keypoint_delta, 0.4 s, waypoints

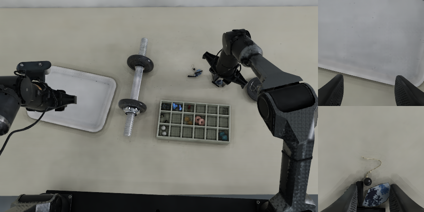R 202 843 420, 0 100 -2, 73 -2 -68, 32. L -301 707 284, 0 96 26, 100 0 -1, 50. Camera 855, -1 93 36, 100 1 0

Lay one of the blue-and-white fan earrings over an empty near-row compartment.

R501449491500497512493503519 L500500500
